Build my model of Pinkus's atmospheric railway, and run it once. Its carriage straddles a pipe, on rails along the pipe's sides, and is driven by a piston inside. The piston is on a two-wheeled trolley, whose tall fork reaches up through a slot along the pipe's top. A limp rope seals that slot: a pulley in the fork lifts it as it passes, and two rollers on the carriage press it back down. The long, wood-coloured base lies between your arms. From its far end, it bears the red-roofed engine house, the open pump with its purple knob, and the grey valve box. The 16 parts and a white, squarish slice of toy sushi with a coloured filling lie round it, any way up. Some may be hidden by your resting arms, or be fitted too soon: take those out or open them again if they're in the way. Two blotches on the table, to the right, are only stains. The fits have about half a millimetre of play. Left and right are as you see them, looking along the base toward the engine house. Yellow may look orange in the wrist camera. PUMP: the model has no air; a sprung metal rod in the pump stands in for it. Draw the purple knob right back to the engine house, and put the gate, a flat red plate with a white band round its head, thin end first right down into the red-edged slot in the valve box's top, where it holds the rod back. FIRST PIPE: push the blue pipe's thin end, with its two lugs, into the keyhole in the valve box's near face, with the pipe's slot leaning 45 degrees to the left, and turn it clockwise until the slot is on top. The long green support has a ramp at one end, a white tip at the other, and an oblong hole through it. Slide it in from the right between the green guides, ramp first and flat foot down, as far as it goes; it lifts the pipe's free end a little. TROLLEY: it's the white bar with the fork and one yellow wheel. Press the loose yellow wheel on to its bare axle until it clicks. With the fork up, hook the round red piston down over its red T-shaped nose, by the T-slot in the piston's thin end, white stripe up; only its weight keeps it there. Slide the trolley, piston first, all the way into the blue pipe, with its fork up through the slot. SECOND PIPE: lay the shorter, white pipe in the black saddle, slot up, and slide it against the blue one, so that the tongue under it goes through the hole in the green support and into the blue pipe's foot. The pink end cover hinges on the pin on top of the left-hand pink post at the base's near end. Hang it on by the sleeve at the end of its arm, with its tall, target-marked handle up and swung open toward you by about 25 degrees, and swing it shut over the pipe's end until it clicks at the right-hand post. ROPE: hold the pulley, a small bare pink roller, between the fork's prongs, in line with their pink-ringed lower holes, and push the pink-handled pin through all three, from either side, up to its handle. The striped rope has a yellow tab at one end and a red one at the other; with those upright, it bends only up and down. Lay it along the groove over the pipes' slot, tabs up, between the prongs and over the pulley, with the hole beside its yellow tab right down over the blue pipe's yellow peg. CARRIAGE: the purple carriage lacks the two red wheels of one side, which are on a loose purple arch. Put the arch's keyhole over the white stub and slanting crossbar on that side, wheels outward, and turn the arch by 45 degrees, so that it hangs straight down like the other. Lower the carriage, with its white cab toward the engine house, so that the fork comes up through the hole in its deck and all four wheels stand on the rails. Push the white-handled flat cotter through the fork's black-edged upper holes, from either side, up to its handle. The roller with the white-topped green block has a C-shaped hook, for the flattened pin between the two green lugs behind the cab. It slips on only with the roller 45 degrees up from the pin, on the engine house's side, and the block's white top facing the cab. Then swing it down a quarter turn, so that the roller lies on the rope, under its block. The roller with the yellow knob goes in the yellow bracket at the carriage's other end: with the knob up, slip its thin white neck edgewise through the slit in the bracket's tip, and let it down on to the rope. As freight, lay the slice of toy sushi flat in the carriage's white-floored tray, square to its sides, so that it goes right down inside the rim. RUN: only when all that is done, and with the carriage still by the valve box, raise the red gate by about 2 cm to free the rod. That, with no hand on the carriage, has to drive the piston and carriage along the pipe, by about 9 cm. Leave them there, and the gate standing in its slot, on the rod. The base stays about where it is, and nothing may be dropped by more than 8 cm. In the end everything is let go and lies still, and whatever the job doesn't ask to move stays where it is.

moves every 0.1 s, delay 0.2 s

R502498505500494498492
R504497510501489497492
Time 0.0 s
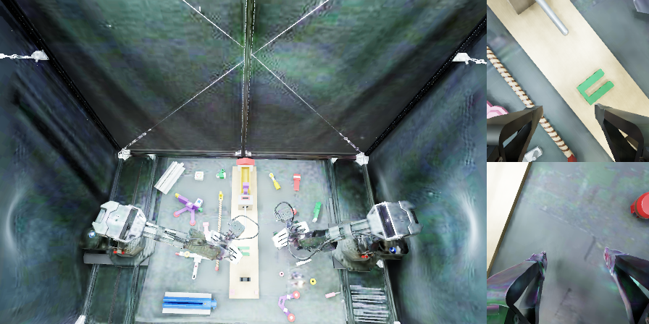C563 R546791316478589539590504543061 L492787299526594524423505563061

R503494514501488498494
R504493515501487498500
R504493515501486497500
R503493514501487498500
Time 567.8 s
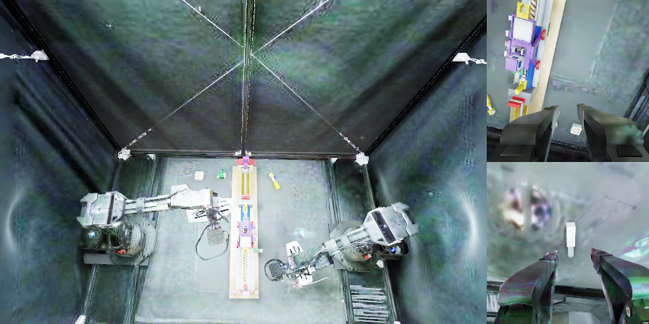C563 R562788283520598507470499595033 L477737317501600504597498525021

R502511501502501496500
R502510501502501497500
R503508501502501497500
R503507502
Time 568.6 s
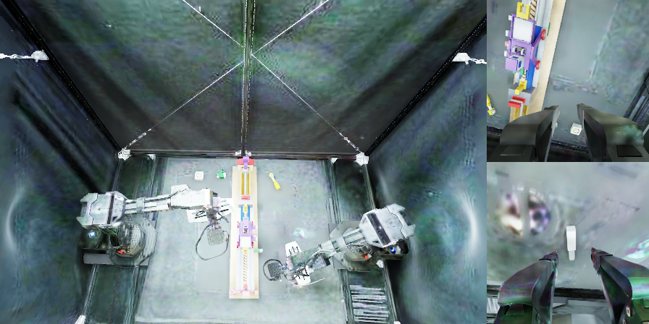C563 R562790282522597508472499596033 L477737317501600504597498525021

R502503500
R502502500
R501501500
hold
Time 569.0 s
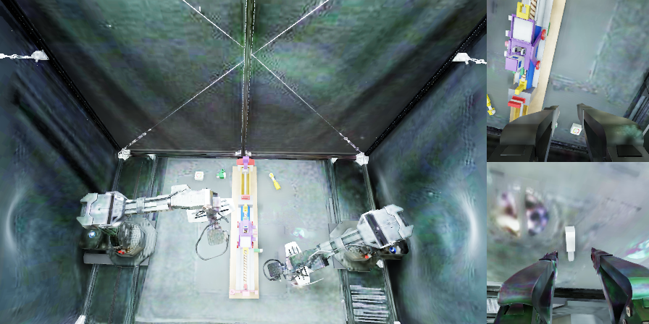C563 R562792283524597509472498596033 L477737317501600504597498525021

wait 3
R502504501
R503508501
R504511501500499499500
R505511501
R506511501
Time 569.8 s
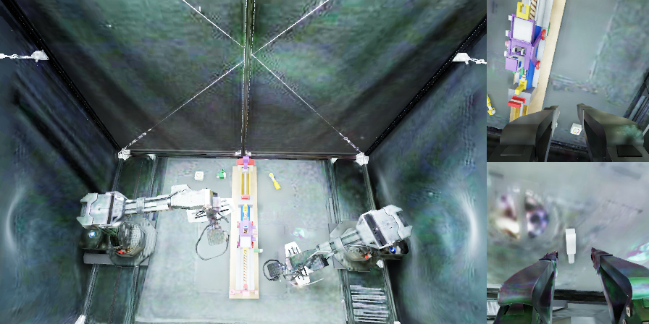C563 R562793283524597509472498596033 L477737317501600504597498525021

R506510501499500498500
R505507501
R505506502
R505506502
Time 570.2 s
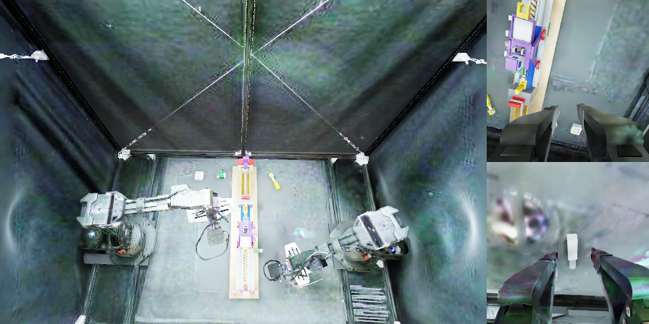C563 R563796283524597509472499596033 L477737317501600504597498525021

R505506503
R504506502
R504506502
R505507502
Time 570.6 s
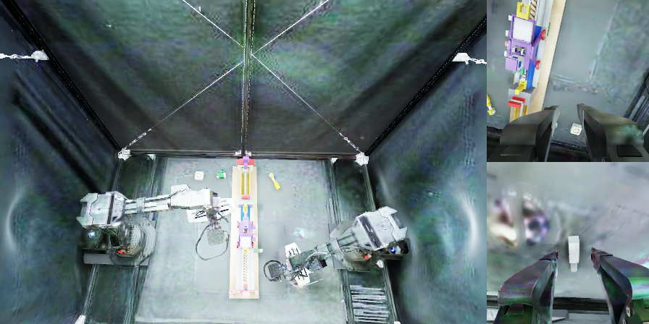C563 R564798283525597508472499596033 L477737317501600504597498525021

R505506503
R504505503
R504505503
R504506502
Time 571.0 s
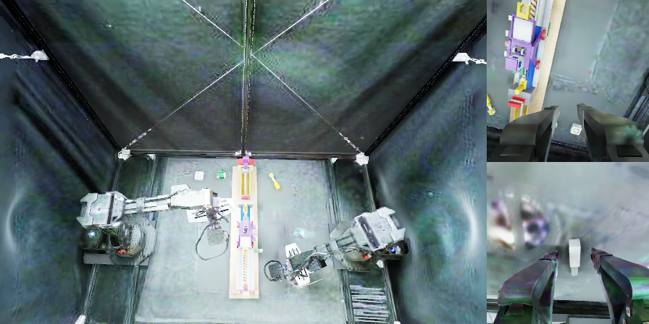C563 R564800283525597508472499596033 L477737317501600504597498525021

R505506503
R504506503
R504506503
R504504503
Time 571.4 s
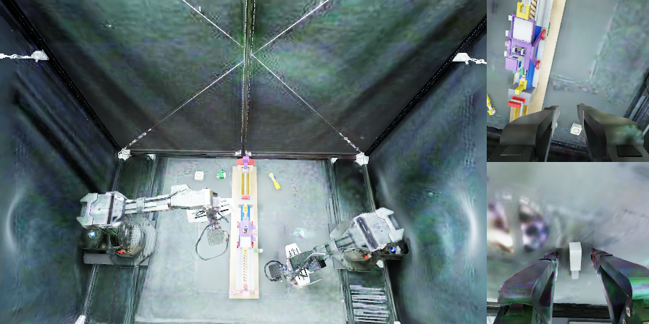C563 R565801283525597508472499596033 L477737317501600504597498525021

R503502503
R503501503
R503501503
R503501503
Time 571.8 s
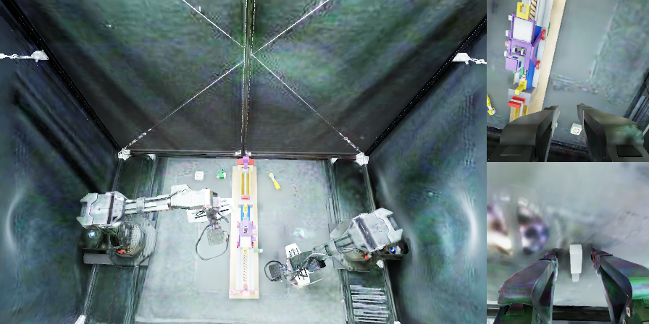C563 R565802283525597508472499596033 L477737317501600504597498525021

R502501502
R502501501
hold
hold
hold
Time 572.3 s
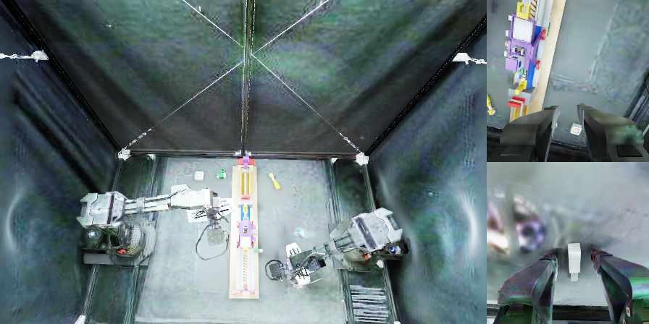C563 R566803284525596508472499596033 L477737317501600504597498525021

hold
R499499500500500499467
R499499500500500499467
R499500500500500500480
R498499499500500501490
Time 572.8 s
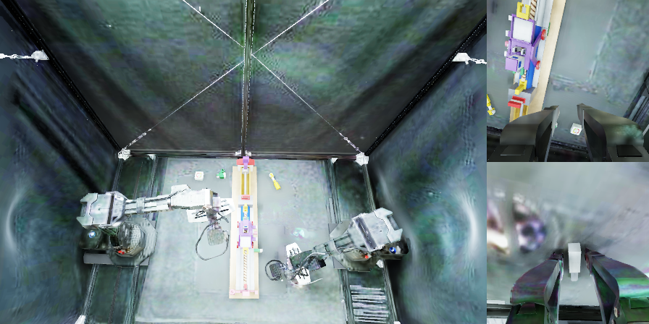C563 R566803284526596508472500596016 L477737317501600504597498525021

R498499499500500500490
R498499499500500500490
hold
R498500499
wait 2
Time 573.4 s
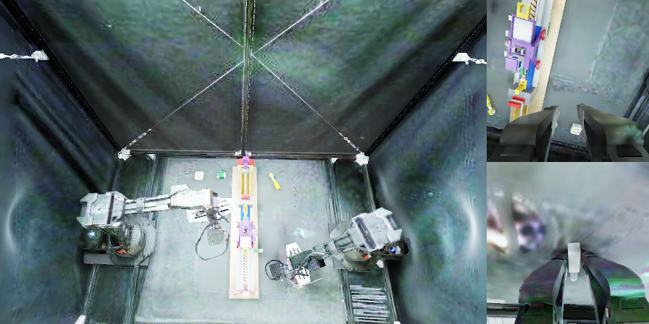C563 R566803284526596508472500596011 L477737317501600504597498525021

R499494499 L501500498497499500508
R499488499 L502500496495498500508
R499483500500499501490 L503499494493498500505
R497481500 L503498496492497501500
R497481500 L503498495491497501500
R498484499501499501490 L502498497493497501500
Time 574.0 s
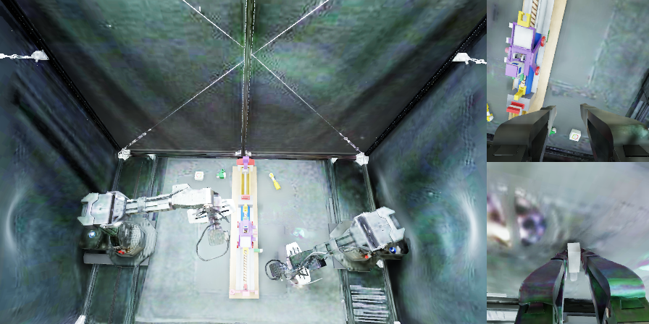C563 R566799284527596508472499596011 L478737314500600498597500526028

R494486499502496501490 L503498496493498500500
R490487498503494501490 L503499496493498501500
R487487498503493501490 L503499496492497501500
R486487498503493501490 L503498496492497501500
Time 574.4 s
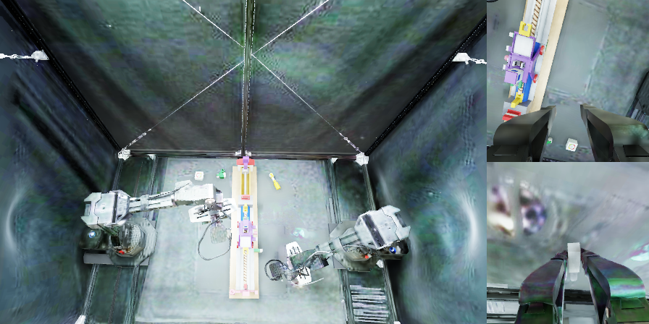C563 R564794284526596510470498595011 L478737312499599489596504527028

R486488498504492501490 L504498496492497500500
R488490498504493501490 L503498496493498500500
R488490498504492501490 L503498496492498501500
R487490498504492501490 L503498495492497501500
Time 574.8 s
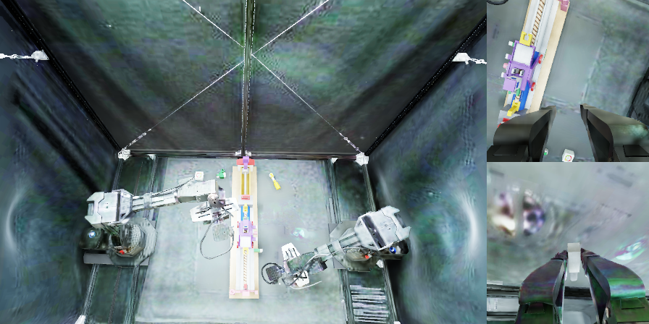C563 R560790283524596516463494593011 L479737310498598481595508529028

R485490498504492500490 L503498496492497501500
R485490498504492500490 L504498495491497501500
R485490498504492501490 L504498495491497501500
R488491498504493501490 L503498496493498500500
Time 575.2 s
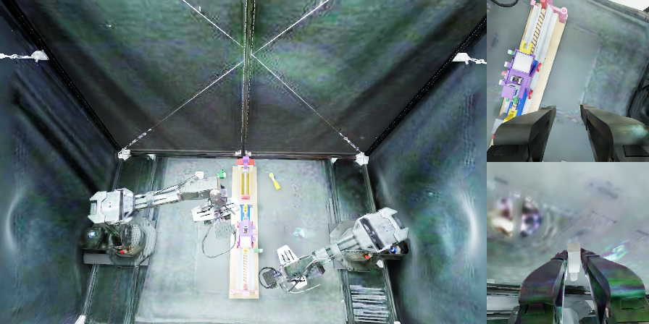C563 R555787283522595522455490589011 L480737308497596472595512530028

R488491498504493501490 L503497496493498500500
R487490498504493501490 L503498495492498501500
R485490498504492501490 L504498495491497501500
R485489498504492501490 L504497496491497500500
